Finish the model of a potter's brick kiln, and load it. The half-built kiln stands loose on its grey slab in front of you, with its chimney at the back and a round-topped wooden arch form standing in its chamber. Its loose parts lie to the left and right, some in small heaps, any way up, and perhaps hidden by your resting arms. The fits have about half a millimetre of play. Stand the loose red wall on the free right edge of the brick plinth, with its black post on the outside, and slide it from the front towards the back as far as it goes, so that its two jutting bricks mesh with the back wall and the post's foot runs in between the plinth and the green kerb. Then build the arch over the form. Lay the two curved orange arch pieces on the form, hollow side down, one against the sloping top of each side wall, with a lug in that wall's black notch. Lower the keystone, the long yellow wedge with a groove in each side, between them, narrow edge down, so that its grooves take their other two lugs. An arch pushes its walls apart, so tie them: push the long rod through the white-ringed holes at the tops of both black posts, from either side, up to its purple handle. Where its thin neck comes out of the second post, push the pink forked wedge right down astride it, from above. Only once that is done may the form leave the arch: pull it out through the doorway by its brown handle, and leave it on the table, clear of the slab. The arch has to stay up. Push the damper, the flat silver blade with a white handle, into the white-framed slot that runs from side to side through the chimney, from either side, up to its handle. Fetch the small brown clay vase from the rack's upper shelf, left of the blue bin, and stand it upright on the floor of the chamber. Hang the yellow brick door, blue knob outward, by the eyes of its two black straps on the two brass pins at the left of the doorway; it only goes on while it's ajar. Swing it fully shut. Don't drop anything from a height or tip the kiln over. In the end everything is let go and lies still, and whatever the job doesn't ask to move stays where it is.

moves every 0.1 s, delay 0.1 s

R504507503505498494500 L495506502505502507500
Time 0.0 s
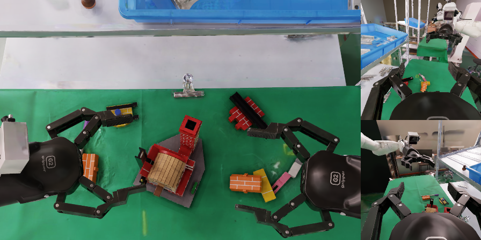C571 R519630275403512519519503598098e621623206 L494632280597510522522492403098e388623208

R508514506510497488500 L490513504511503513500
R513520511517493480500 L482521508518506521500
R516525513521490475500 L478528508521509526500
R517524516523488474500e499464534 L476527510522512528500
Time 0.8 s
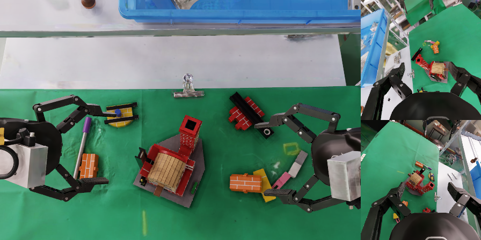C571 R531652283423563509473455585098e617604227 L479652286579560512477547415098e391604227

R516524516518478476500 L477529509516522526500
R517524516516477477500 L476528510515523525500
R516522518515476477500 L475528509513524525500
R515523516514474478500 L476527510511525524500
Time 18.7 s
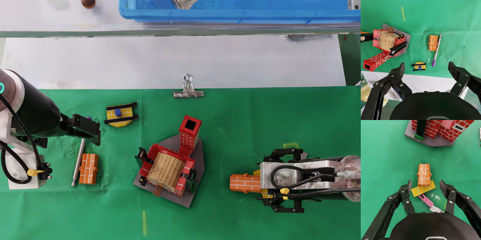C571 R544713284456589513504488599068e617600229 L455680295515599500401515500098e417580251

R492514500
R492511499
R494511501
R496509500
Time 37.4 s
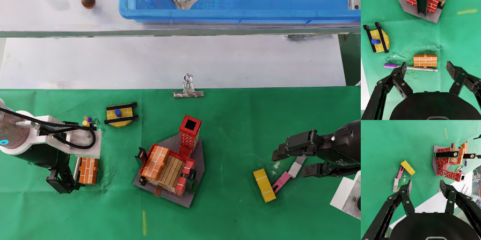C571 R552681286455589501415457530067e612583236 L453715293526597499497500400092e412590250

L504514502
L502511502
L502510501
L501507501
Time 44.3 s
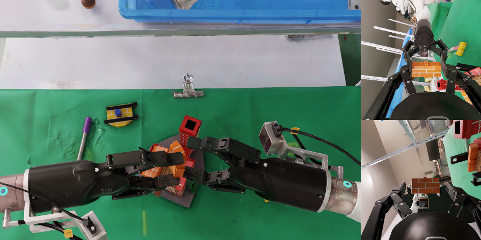C571 R501668288403499525492595471092e600633227 L506665280598513516492596472068e396626219

R494499503
R493499503
R493500503
R495500502
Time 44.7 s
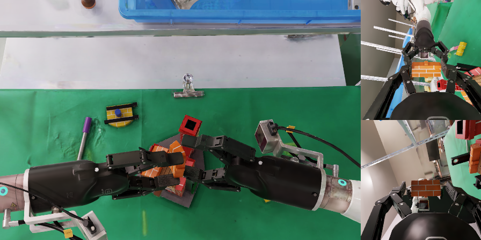C571 R499668289403499525492595471092e600633227 L506665280598513516492596472068e396626219

R498499501
hold
hold
R501500502
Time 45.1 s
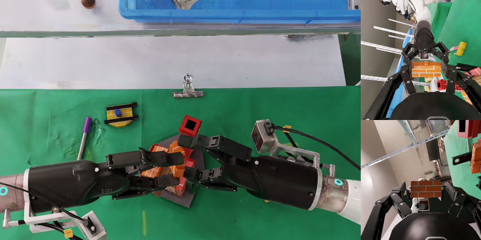C571 R498668289403499525492595471092e600633227 L506665280598513516492596472068e396626219

R501500502
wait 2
R501500501501500500462
R501500500501500500462
R498499499500500500471
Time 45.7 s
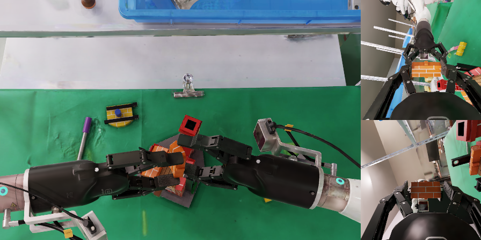C571 R499668290403500525492596472068e600633227 L506665280598513516492596472068e396626219

R498499498500500500488
R499499498500499501488
R499499498500499501488
R498499499
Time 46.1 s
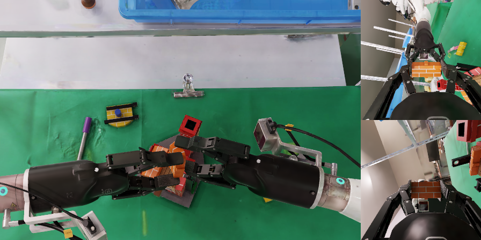C571 R499668290403499525492596472068e600633228 L506665280598513516492596472068e396626219

R498499499
R499499498
hold
hold
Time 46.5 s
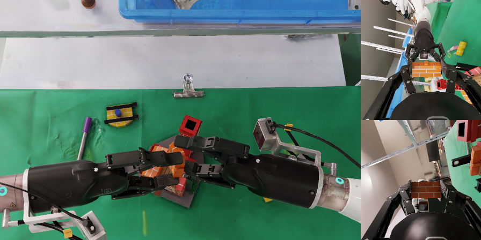C571 R499668290403499525492596472068e600633228 L506665280598513516492596472068e396626219

hold
hold
hold
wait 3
L501500501500500499525
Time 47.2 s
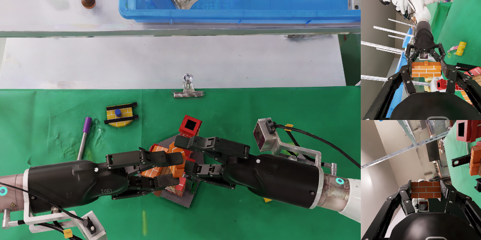C571 R499668290403499525492596472068e600633228 L506665280598513516492596472068e396626219

L501500501500500499525
R500501502 L500501500500500500520
R504504505 L497502500500500501506
R503503504 L498502500
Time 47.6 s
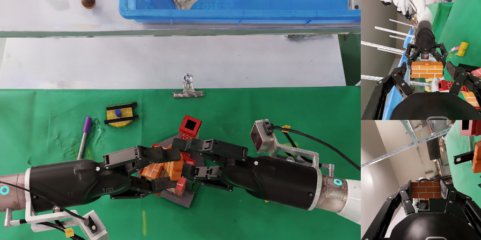C571 R498668289403498524491596472068e599633228 L506664281598512516493596472092e397627220

R502502503
R501501502
hold
hold
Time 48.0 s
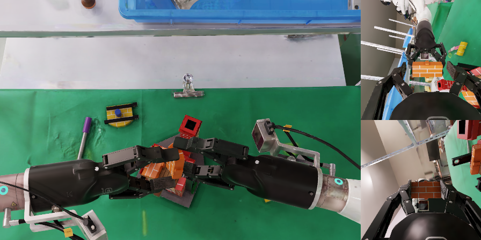C571 R498668289403499525492596472068e599633228 L506665281598512516493596472092e396627220

hold
hold
L491499498
L481498496
L466497496499500502500
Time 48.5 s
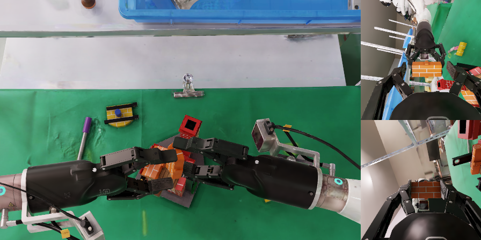C571 R498668289403499525492596472068e599633228 L503665279598512515492596472092e395625220

L458496496498500503500
R500502501510501496490 L453504500493501513500
R499503501519502492490 L454513502487502523500
R499506501528502487490 L456512508488501527500
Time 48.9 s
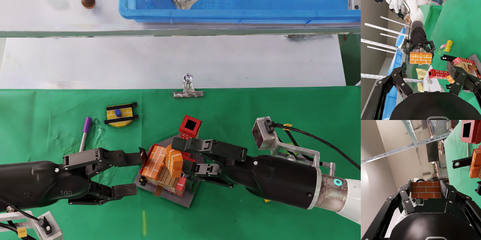C571 R498668290403500525495598482068e601632227 L488666279596526512480591463092e392617221

R500509501536502483490 L459515508488500528500
R501512501538501481490 L461516508489498528500
R501514501537500480490 L462516508490497528500
R500518501537499480490 L461517507491495528500
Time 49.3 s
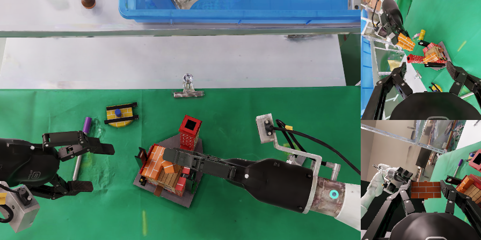C571 R496671290405511530523588541068e610629220 L469673282574567505447564445092e390596228

R499520500537498480490e509503483 L462515507491495529500
R498526499536497478490 L469512506494496524500
R497530498535496478490 L478509505496498518500
R498532499534494477490 L487506501498499509500
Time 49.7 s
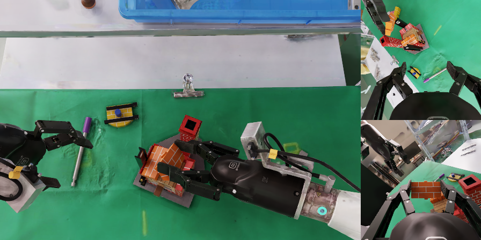C571 R495678291408521534540549577068e613629216 L457678284550586502435539435092e394585233

R498533498534492477490 L497502500e502489501
R500530498523494484490 Le499491498
R502531497511497492490 L501499501
R501524495504499497490 L502499501
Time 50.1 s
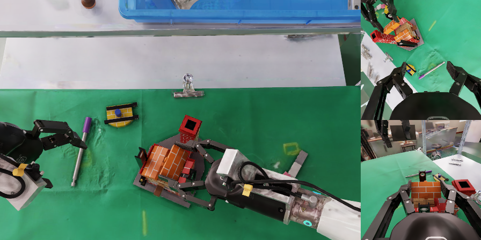C571 R496692291413532537540501592068e612632213 L455679285545589501433535435092e395581235

R500517494 L502499500
R497507495
R498502498
R497498498
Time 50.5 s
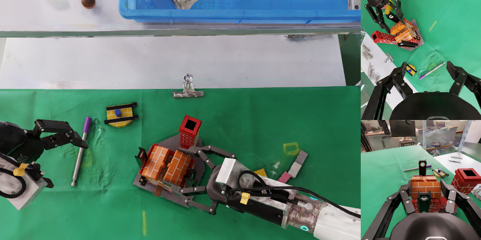C571 R497697290413532537540500592068e610635211 L455679285546589501433535435092e395581235

R498499499
R498499499
R498499499
R498499499
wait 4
R502501499500500499490
R504502498499500498490
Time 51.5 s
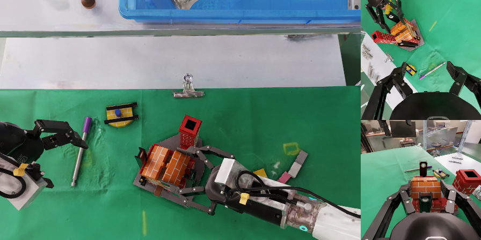C571 R496696290413532537539501592068e610635212 L455679285546589501433535435092e395581235

R505504499
R504504501
R503503501
R502504501
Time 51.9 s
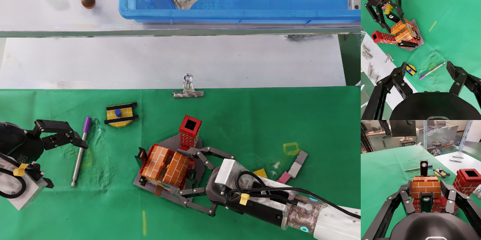C571 R496697289413533537539501592068e611634212 L455679285546589501433535435092e395581235

R502505500
R501505500
R501507499
R502508500
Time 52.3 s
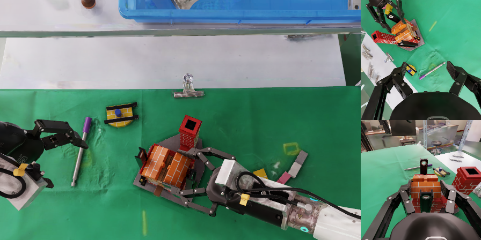C571 R497698289413533537539501592068e610635211 L455679285546589501433535435092e395581235

R501505499
hold
hold
hold
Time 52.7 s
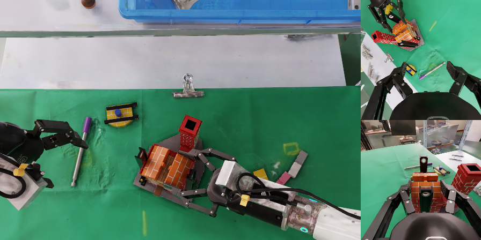C571 R497700289413533537539501592068e610635211 L455679285546589501433535435092e395581235

R500501500500500500514
R500501500500500500514
R500501500500500500511
hold
